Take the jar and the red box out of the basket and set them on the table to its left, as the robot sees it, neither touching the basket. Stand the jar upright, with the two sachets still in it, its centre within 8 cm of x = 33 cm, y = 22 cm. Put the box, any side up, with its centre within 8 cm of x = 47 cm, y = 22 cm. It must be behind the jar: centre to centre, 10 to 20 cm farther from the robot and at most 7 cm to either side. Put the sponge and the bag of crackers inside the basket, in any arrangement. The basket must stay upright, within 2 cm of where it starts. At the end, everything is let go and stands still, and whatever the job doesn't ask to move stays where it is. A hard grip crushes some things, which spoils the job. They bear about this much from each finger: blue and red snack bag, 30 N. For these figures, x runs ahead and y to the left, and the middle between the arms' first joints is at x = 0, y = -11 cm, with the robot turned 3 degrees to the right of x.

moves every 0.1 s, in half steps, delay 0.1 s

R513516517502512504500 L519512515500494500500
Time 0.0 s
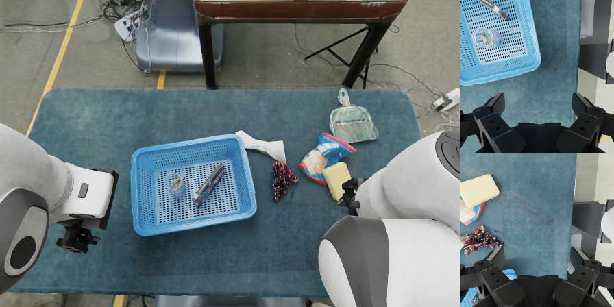C566 R558640275502600497501497400085e557554158 L434639279499600499496499400085e432554161

R526530533504526506500 L539522528500488500500
R540546552508538510500 L560536545500474500500
R547562560505546512500 L577548556498462498500
R538558548504536510500 L568544547496468498500
R538560548502538510500 L568546551496466496460
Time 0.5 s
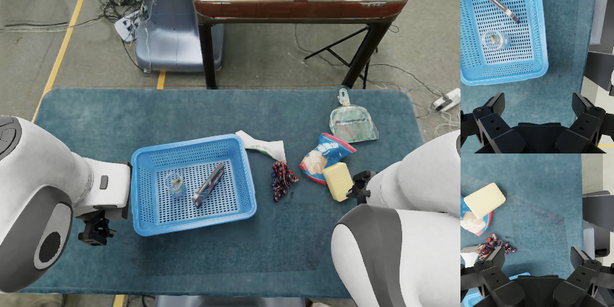C566 R564643281499600502485502401085e556552163 L440642283498600501508502400085e433553165

R536558554503540512500 L569544555496460496460
R528546543504534510500 L556534545496466496460
R534548548504536510500 L562538547496464496475
R539550554506540510500 L568542553498460496490
R532542548504534508500 L556534545498466496500
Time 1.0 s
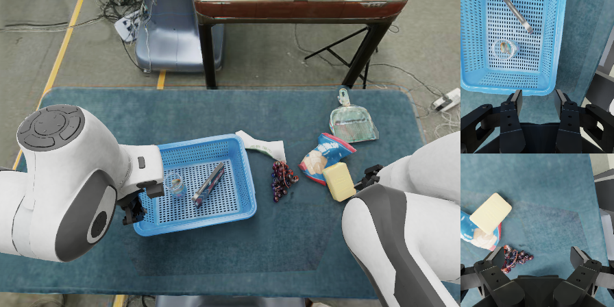C566 R570652289494600506464503407085e556549174 L450648290498600501528501404042e435549177

R538546552504536510500 L562540549498462496500
R541550558503540512500 L566542553496458496500
R534542550504534510500 L554536545498464496500
R539548554504536510500 L562540549496464494500
R543552558504540510500 L566544553498460494500
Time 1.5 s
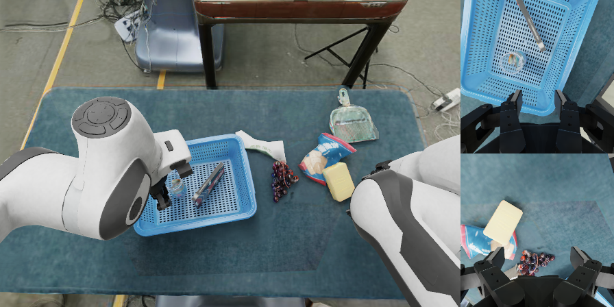C566 R576659297490599511445504416085e558547184 L460653298497600501548502413042e438547188

R536544550504534508500 L556538545498466494500
R540550552504536508500 L562542549498462496500
R539556556504540510500 L566546553496458496500
R534546548504532508500 L554538545498466498500
R534554548504534508500 L554544549498466498500
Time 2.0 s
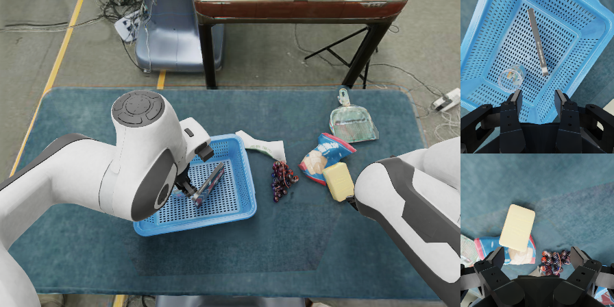C566 R582666305487598518428503430085e560547196 L471659304500600501567501426042e439547200

R530558547504534508500 L550546548498466500500
R526556545504534508500 L544544546498468502500
R520556537502528506500 L536546542500476502500
R515550531502522504500 L528546535500484502500
R511544527502518502500 L521544529500490502500
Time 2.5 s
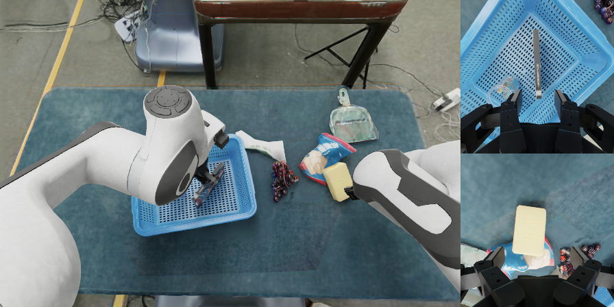C566 R585673310486597522418501443085e562548206 L479664310501600500579499439042e440548210

R505536524502514502500 L517540523500494502500
R501530522502510502500 L515534521
R497526520502508502500 L513530519
R497526520502508502500 L513526517500496502500
R497526518502506502500 L513526515
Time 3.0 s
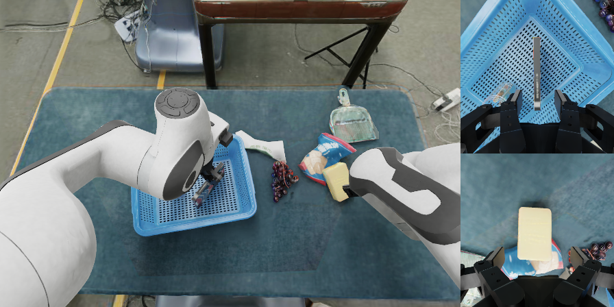C566 R587679313487596524413500451085e563549212 L481670313501600499581499442042e440550217

R499526518502506500500 L515526515502496504500
R499522516 L513524515
R499518514 L511520513
R497514514 L510516510
R497512512 L508512508
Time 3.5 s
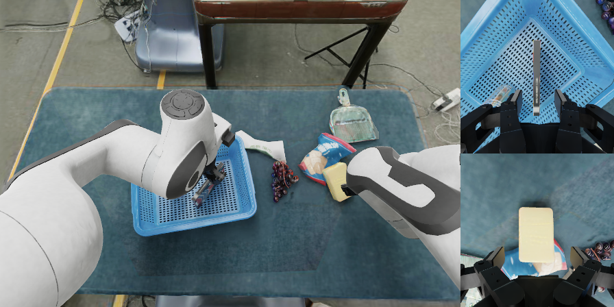C566 R587681314487596525412500453085e563550215 L482672314501600500582499443042e440551220

R498510510 L508510508
R498508506 L508510506
R500504504 L506508504
L504506502
hold
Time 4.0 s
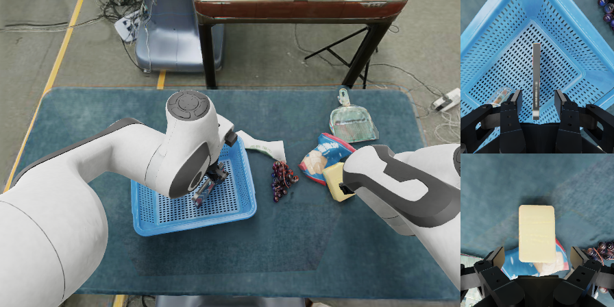C566 R587683315487596525412500453085e563550217 L483674315500600500583500444042e441551221

hold
L498498500
L496496500
L496498500
L496498498
L496498498
L496498498
L496498498
L496498498
L496498498
L496498498
L496498498
L496498498
L496498498
L496498498
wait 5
R500500496
R500502496
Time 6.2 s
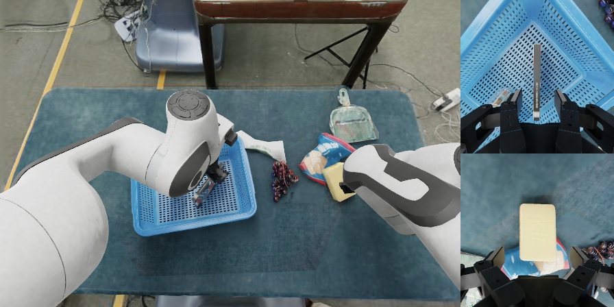C566 R587683316487596526412501453085e563550217 L483674315500600500583500444042e440551222

R500502496
hold
hold
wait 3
R498518504
R496536508
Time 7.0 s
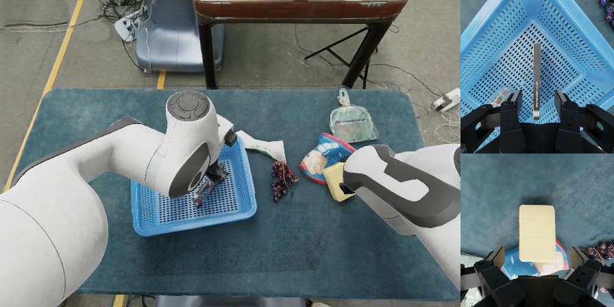C566 R587683315487596525412500453085e563551217 L483674315500600500583500444042e440551222

R495556514502500502500 L500520502
R495572522 L498542504500504498500
R495584528 L498564504
R494586532 L500580506498506498500
R498568534 L504572508
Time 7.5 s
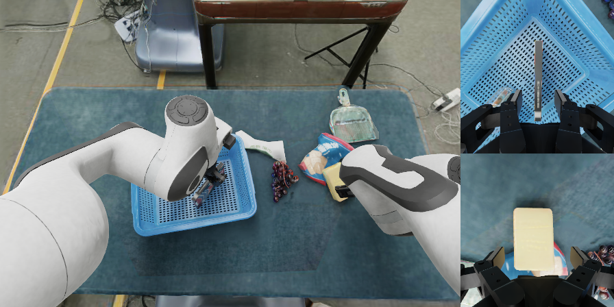C566 R585690315485595527412499453085e563552222 L482677314499600501582501443042e440552223

R500560536 L508568510
R502552536 L509560512
R502548534 L511554513
R500546532 L512548511
R501538530 L512536511
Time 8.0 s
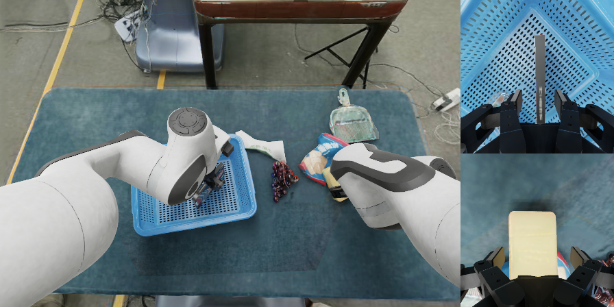C566 R585697317485595526412499453085e564556230 L481687314500600499581500441042e440554229

R501536528 L512532509
R501534528 L514530509
R501536528 L514530511
R499538528 L514534509
R499540528 L512536509
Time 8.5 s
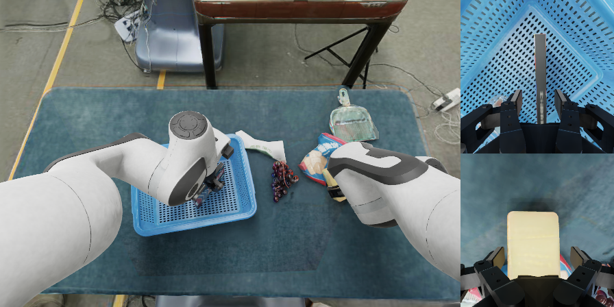C566 R584700318485595526412499453085e564557233 L481690314500600499580500441042e440555231

R501536526 L512532509
R501530524 L512528509
R503524524 L512522509
R501520522 L514518509
R501518522 L514516509
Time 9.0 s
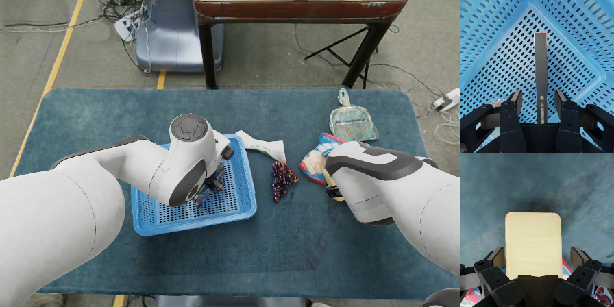C566 R584703319485595526412499453085e565559235 L481692314500600499580500440042e440556233

R501518520 L514516509
R501518518 L512514509
R501516512 L508512508
R502510508 L506506508
R502504504 L502500508
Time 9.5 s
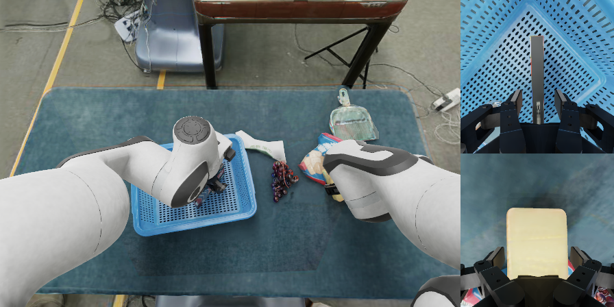C566 R584705321486595526412500453085e566561238 L482694314500600499581500441042e441557235

L500498506
R500494498 L500496502
R498492496 L498496498
R498494496 L498498496
R498494496 L498498496
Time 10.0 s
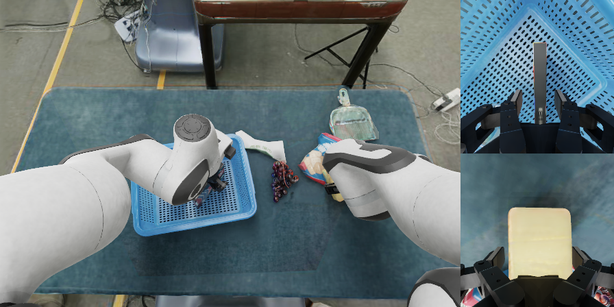C566 R584706322486596526411500454085e566562239 L483695316501600500581499442042e441558236

R498494496 L498498496
R498494496 L498498496
R498494496 L498498496
R498494496 L498498496
R498494496 L498498496
R496496494 L498498496
R496498494 L498498496
R496500494 L498498496
R498500496 L498498496
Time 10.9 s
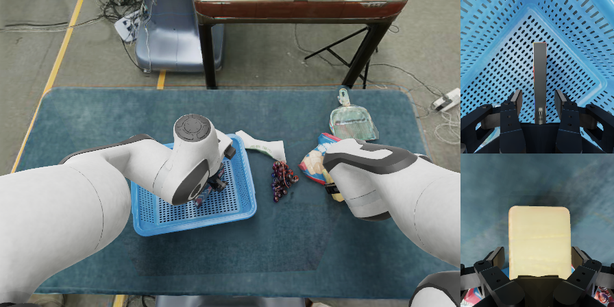C566 R584705322486595527412500453085e566561238 L483695316501600500581499442042e441558236

L498498496
L498498496
L500496498
L500496498
R500500500500500500460 L500496498502500500460
R500500500500500500460 L498496498502500500460
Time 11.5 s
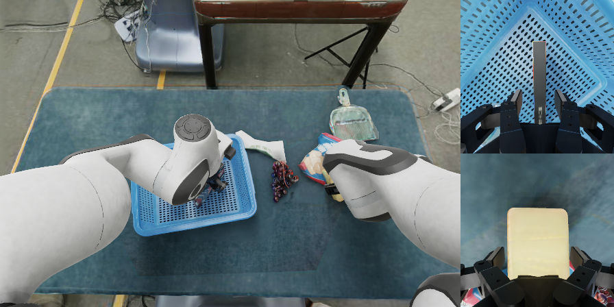C566 R584705321486595526412500453085e566561238 L483695316500600499581499442041e441558236

R500500500500500500460 L498496498502500500461
R500500500500500500460 L498496498502500500476
R500500500500500500460 L500498500500500500490
R500500500500500500460 L502498502500500500493
R500500500500500500460 L502498504500500500493
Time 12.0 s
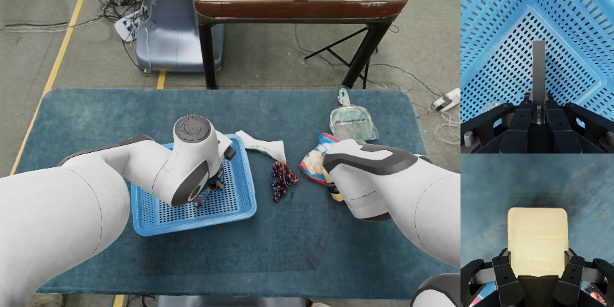C566 R584705321486595527412500453057e566561238 L482694315500600500581500441007e441557235

L502498502500500500493
R500486500 L502478502
R500472500 L502458502
R500450500 L502420502
R498430498 L502388500
R498406494 L504358500
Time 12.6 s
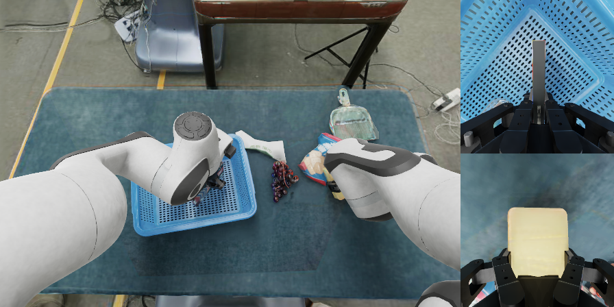C566 R584703322486595527412501453057e565560237 L482691315499600500581501441007e441556233

R496390492 L504340498
R494376490498490498490 L480344497498506494493
R495368488496480494490 L456358496496514494493
R475396487494476492490 L430408495496520492493
R453428488494476492490 L414452494494522492493
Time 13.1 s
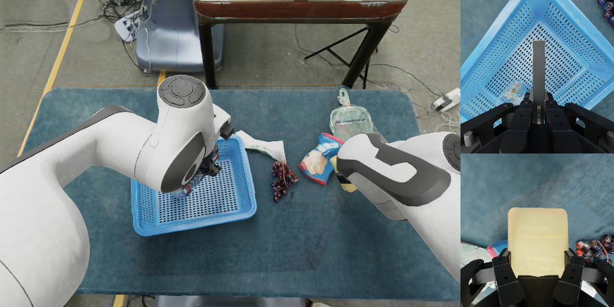C566 R584681323485595526415501447057e563552222 L478661316496600502579505439007e440549214

R434458489494476490490 L408488494494522490493
R444486489492482492490 L432508491492518490493
R440500491492482490490 L436512489492518490493
R438504493492480490490 L436508491494520490493
R430504495494476490490 L428502493496522490493
